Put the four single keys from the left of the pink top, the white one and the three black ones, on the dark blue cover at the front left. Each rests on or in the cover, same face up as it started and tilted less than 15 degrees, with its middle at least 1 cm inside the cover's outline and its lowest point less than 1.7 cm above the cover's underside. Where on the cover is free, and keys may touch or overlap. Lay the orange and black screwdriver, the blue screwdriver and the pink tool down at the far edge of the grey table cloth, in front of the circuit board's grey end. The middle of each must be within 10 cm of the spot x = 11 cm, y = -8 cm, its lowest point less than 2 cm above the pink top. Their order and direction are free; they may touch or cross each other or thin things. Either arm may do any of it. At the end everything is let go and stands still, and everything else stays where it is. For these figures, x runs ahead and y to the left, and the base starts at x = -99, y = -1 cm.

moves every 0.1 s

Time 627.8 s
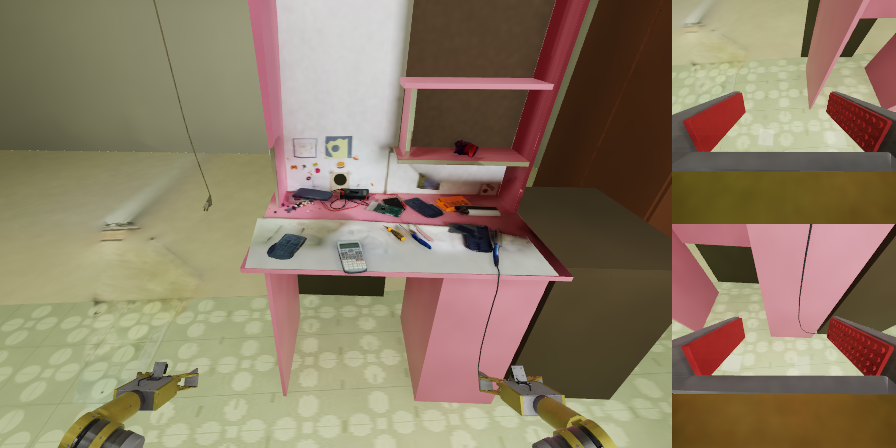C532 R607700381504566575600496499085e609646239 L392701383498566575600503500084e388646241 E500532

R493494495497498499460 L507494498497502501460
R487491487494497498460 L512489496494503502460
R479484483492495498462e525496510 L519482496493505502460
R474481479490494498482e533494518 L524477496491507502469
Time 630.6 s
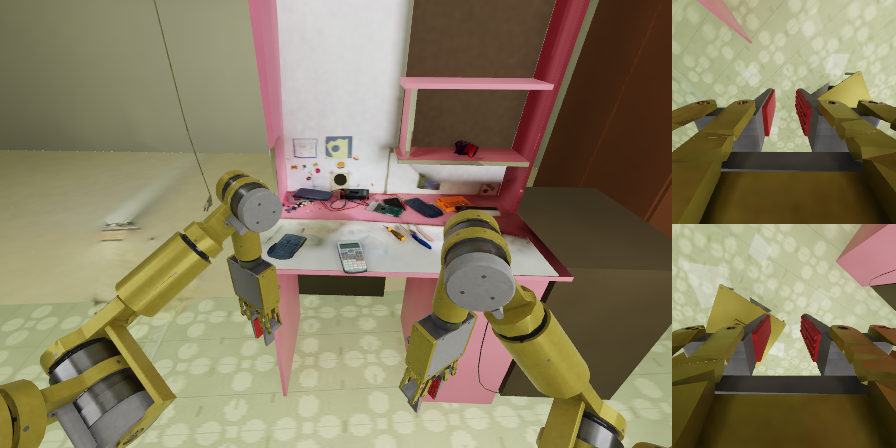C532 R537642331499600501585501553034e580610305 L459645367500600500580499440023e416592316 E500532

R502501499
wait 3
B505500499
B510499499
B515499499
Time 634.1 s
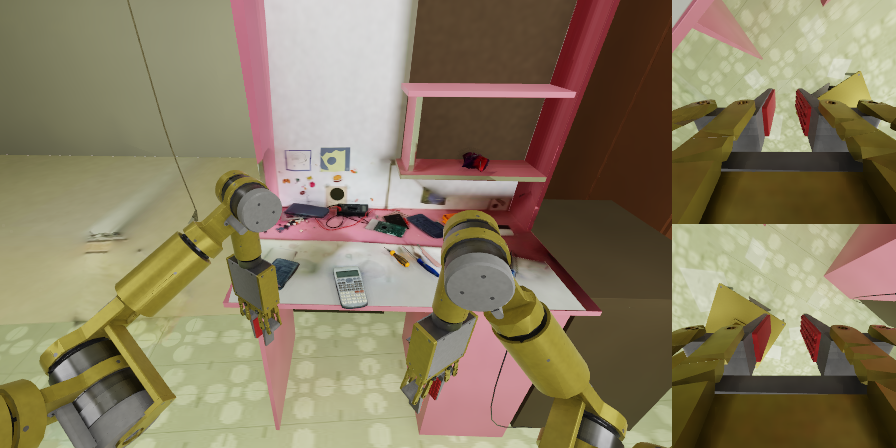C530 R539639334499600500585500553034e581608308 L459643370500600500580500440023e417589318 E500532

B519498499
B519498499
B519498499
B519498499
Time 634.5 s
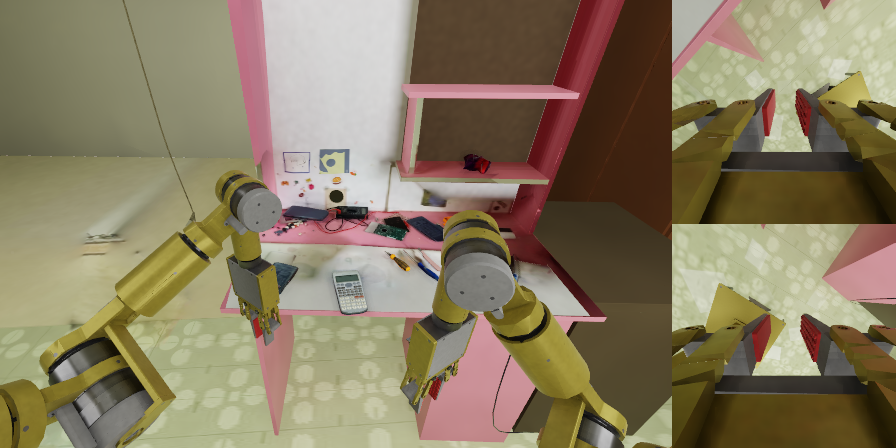C532 R539644329499600500585500552034e581612302 L460647365500600500580500439023e417594314 E500532

B519499499
B519499499
B519499499
B519498499
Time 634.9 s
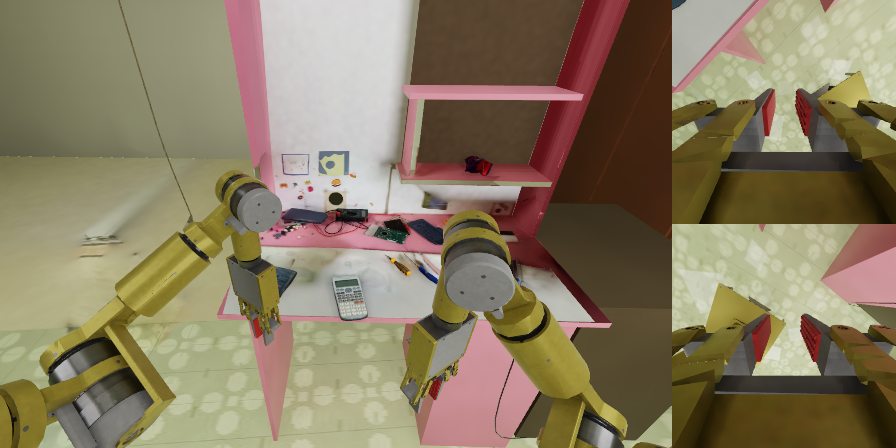C533 R542647327499600500585500552034e584616301 L463651364500600500579500439023e420597313 E500532

B518498499
B518498499
B518498499
B519498499
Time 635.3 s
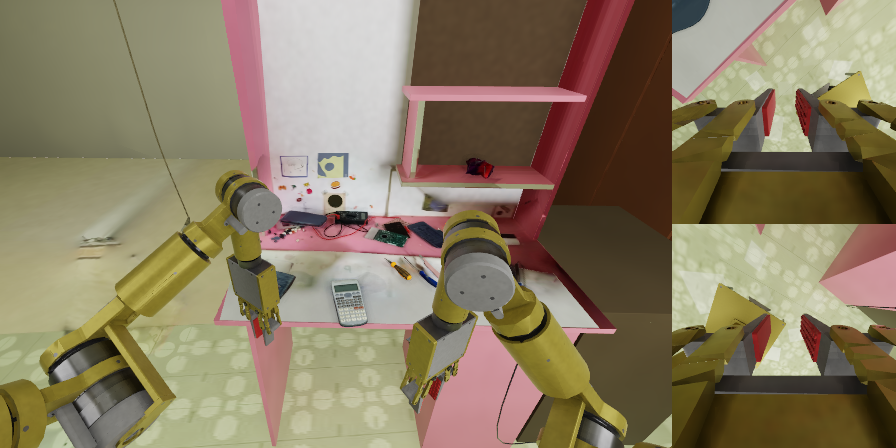C532 R544643330499600500585500553034e587611303 L465646366500600500580500440023e423593315 E500532

B519499499
B519499499
B519499499
B519498499
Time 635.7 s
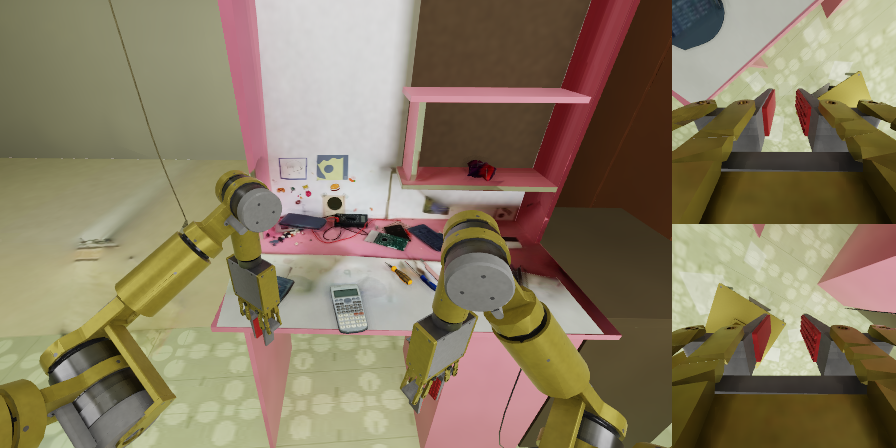C533 R539643330499600500585500552034e582611304 L460646367500600500580500439023e418593316 E500532

B519498499
B519498499
B519498499
B519499499
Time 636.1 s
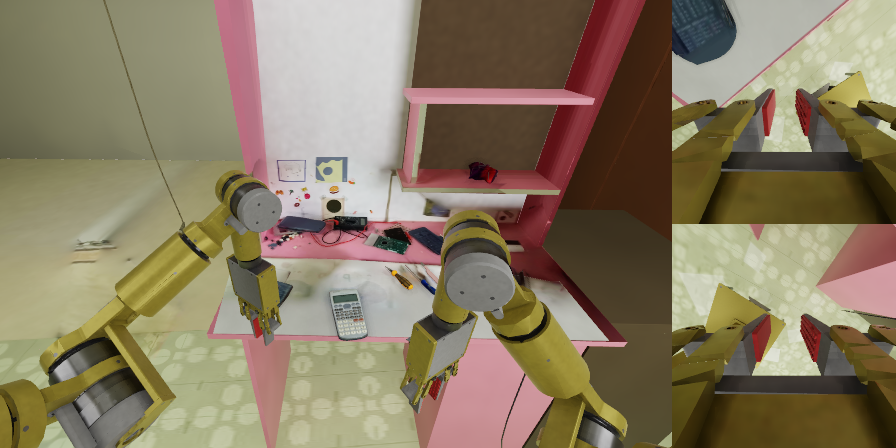C532 R539643331499600500584500554034e582612305 L460647366500600500580500441023e418593315 E500532

B519499499
B519499499
B519498499
B518498499
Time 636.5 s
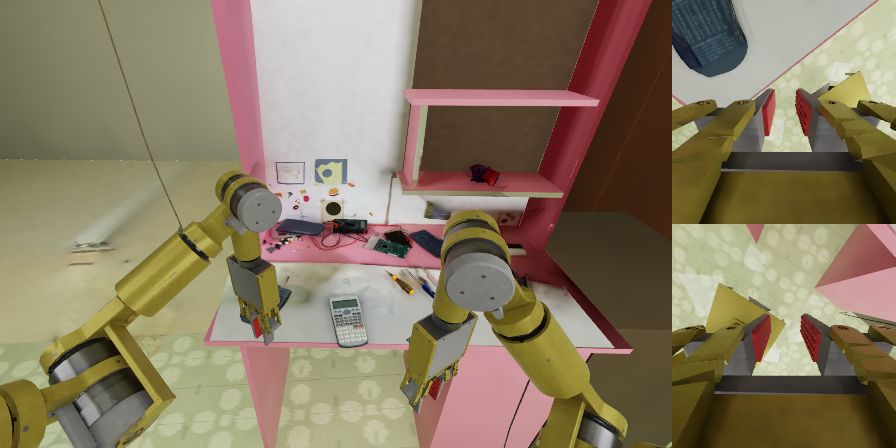C532 R541643332499600500585500553034e584612305 L462647368500600500580500440023e420593317 E500532

B518498499
B518498499
B519498499
B519499499
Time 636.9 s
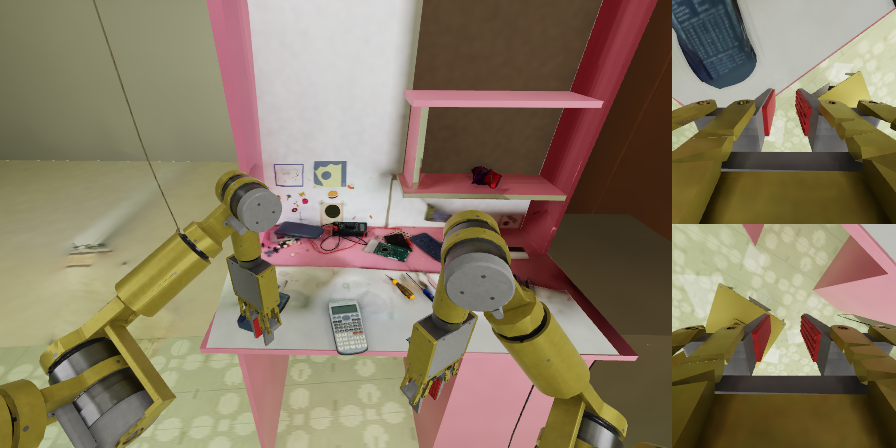C532 R541644331499600500585500553034e584612305 L462647367500600500580500440023e419594315 E500532

B519499499
B519499499
B519498499
B519498499
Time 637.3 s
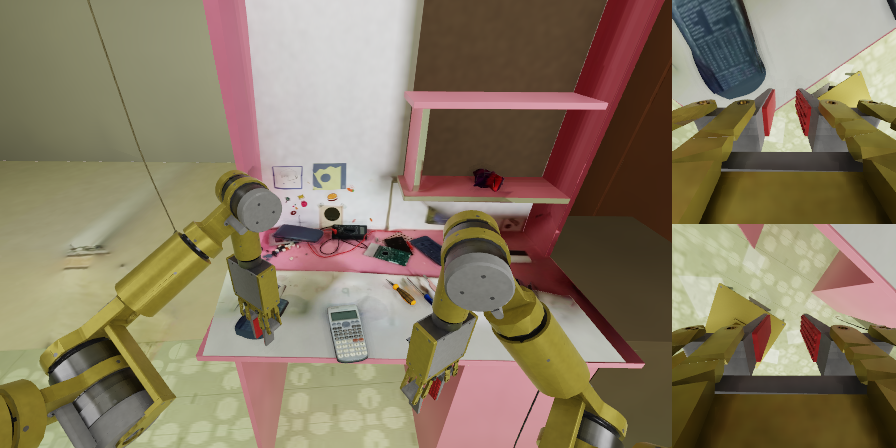C531 R541641331499600500585500552034e584609305 L462644368500600500580500440023e420591317 E500532

B519498499
B519498499
B519499499
B519499499
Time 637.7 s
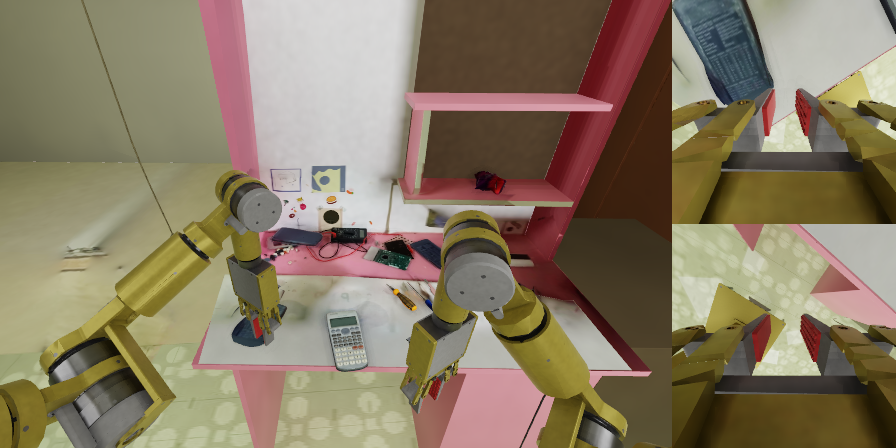C532 R539645328499600500585500553034e581613302 L459648365500600500580500440023e417595313 E500532

B519499499
B519498499
B518498499
B518498499
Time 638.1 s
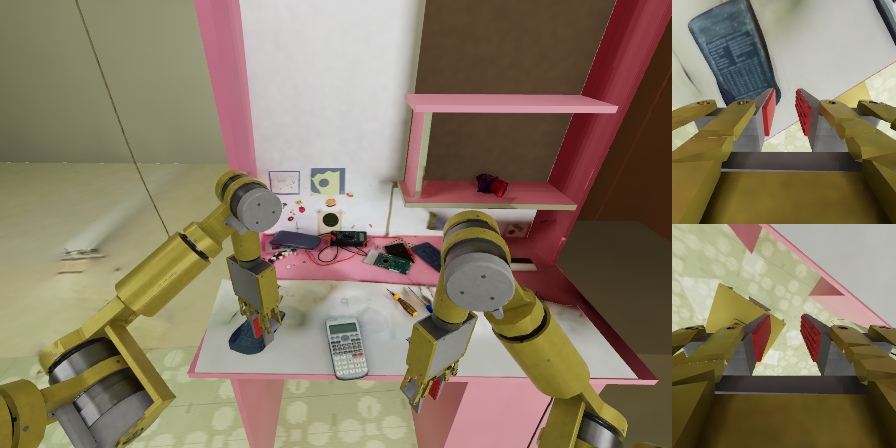C531 R541641333499600500584500554034e584609307 L461644368500600500581500441023e420591317 E500532

B518498499
B519498499
B519498499
B519499499
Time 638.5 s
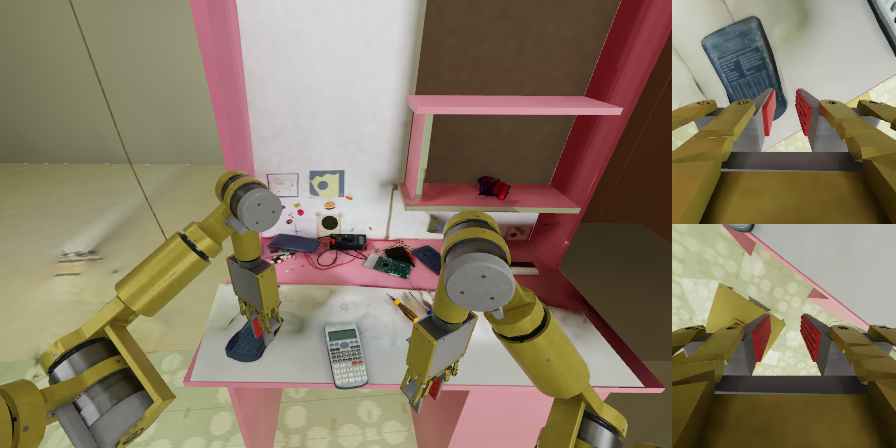C532 R540643330499600500584500554034e583612305 L460647365500600500581500441023e419593313 E500532

B519499499
B519499499
B519498499
B519498499
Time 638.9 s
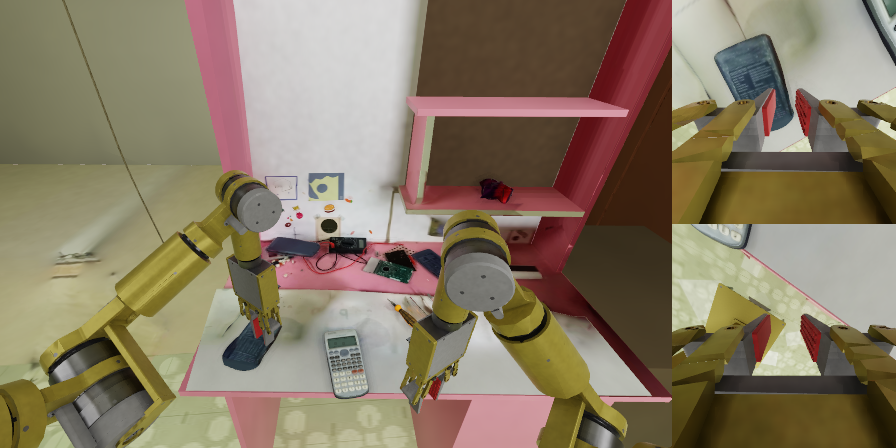C532 R542641331499600500586500552034e584610304 L463645368500600500579500439023e420591317 E500532

B519498499
B519498499
B519499499
B519499499
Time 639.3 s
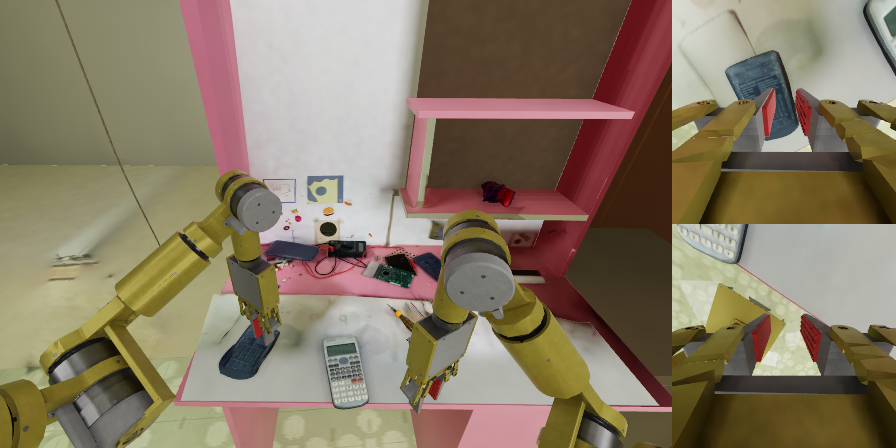C533 R539646329499600500586500551034e581614302 L460649367500600500579500439023e417595316 E500532

B519499499
B519498499
B518498499
B518498499
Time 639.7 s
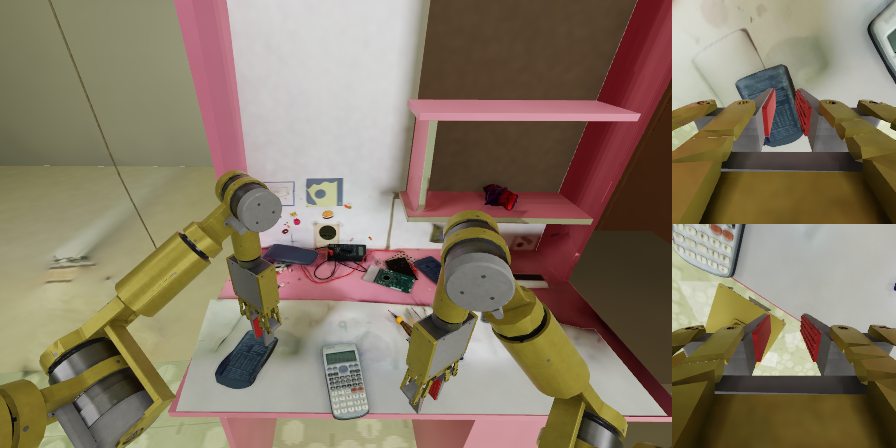C532 R541641333499600500585500553034e584609308 L462644369500600500580500440023e420591318 E500532

B518498499
B519499499
B519499499
B519499499
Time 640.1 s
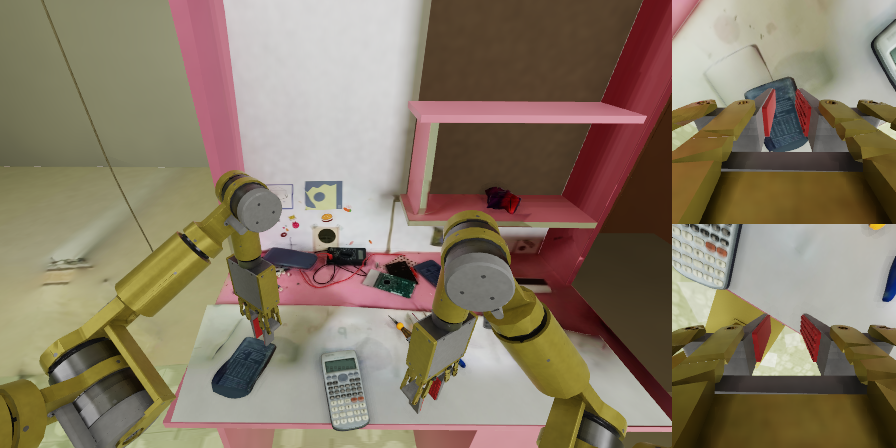C533 R538646330499600500585500553034e581614304 L459649366500600500580500440023e417596315 E500532

B519498499
B519498499
B519498499
B519498499
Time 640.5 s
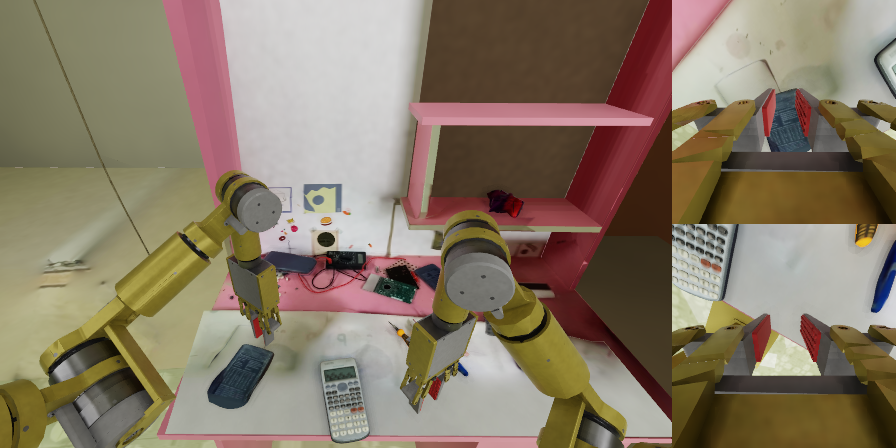C533 R536645329499600500585500552034e578613303 L457648366500600500579500439023e415595315 E500532

B519498499
B519498499
B519499499
B519499499
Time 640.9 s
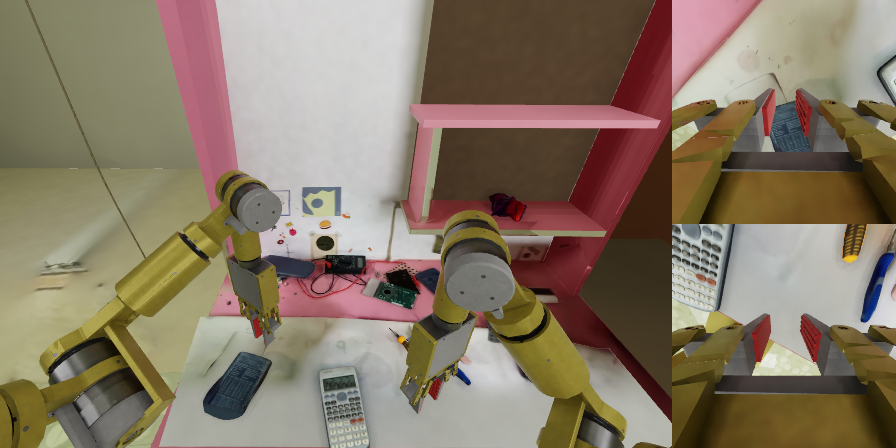C532 R542644328499600500585500552034e584612302 L463647365500600500580500439023e421593314 E500532

B519499499
B519498499
B518498499
B518498499
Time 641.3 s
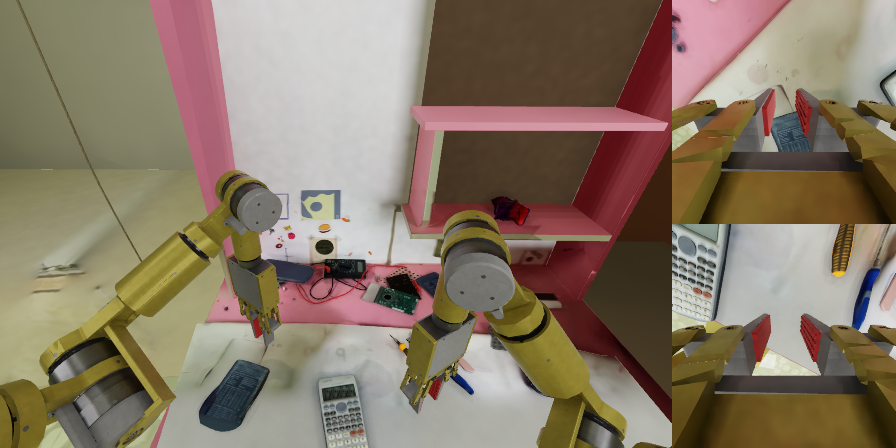C532 R540644330499600500585500553034e583612304 L461647366500600500580500440023e419594315 E500532

B518498499
B519499499
B519499499
B519499499
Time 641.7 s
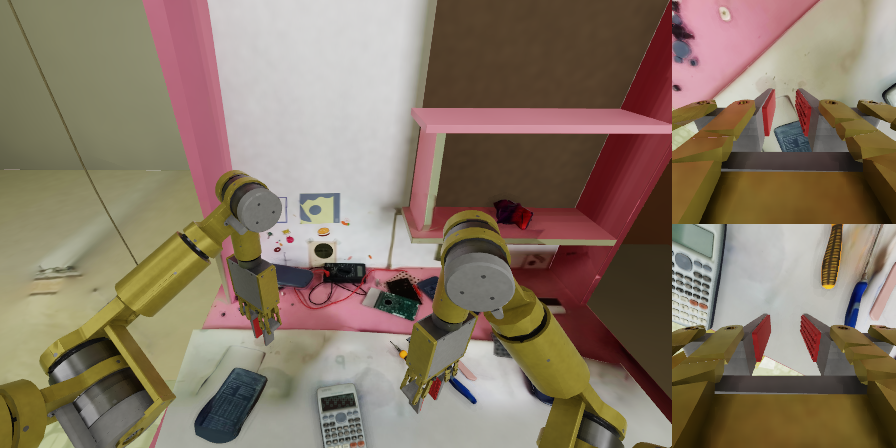C532 R540643330499600500585500553034e582611304 L461646367500600500580500440023e418593315 E500532

B519498499
B519498499
B519498499
B519498499
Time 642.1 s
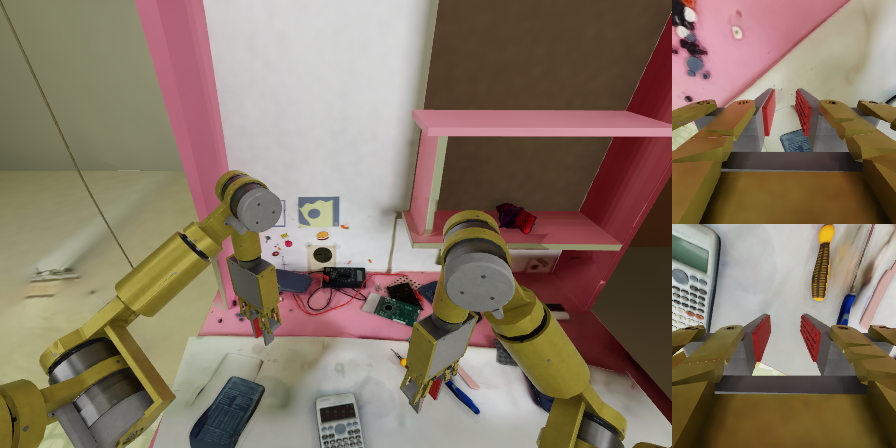C531 R539644334499600500585500553034e582612308 L460647369500600500580500440023e418594318 E500532

B519499499
B519499499
B519499499
B519498499
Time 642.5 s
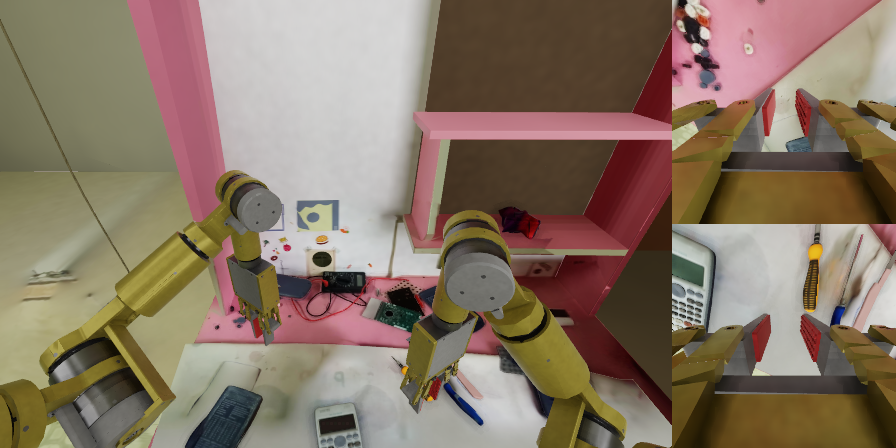C533 R544644330499600500585500552034e587613304 L465648367500600500580500440023e423594316 E500532

B519498499
B519498500
B519498499
B519498499
